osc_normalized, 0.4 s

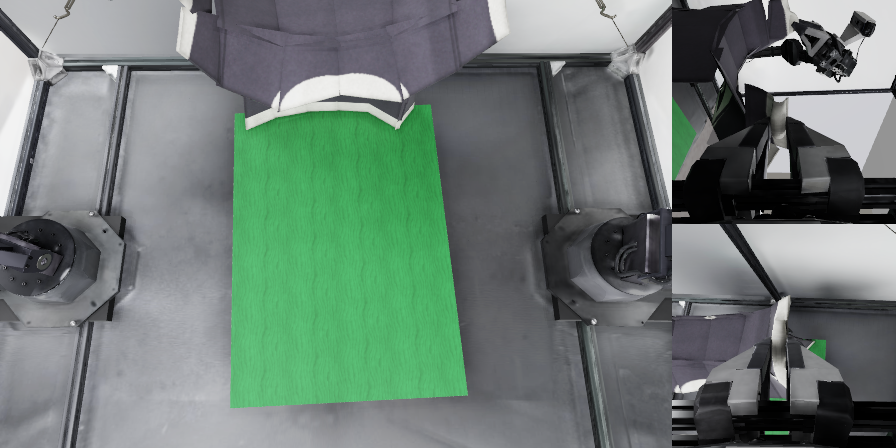R 208 -161 488, 67 27 -69, 13 -96 -25, 11. L 224 162 470, -22 -97 -7, -7 -6 100, 12. Camera -156 -7 799, 29 0 -96, 0 -100 0

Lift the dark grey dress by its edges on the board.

[-0.193, -0.003, -0.145, -0.041, 0.225, -0.007, 1.00, -0.219, -0.006, -0.167, 0.109, 0.217, -0.008, 1.00]
